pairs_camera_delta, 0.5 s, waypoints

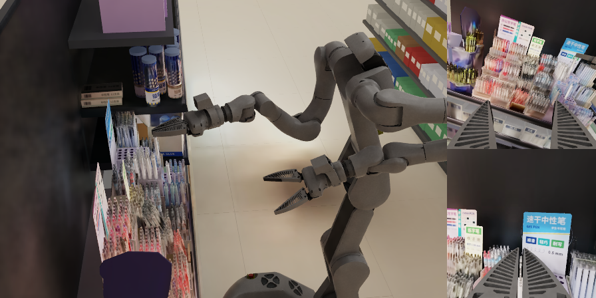R -228 -57 1806, -92 27 -30, -40 -54 74, 5. L 154 146 1704, -94 33 8, -21 -76 61, 119. Camera 1385, 0 -83 -56

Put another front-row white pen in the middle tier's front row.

R: position x=+39 y=-60 z=+32 rotation rx=+0.5 ry=+0.1 rz=-0.2 grip=-4
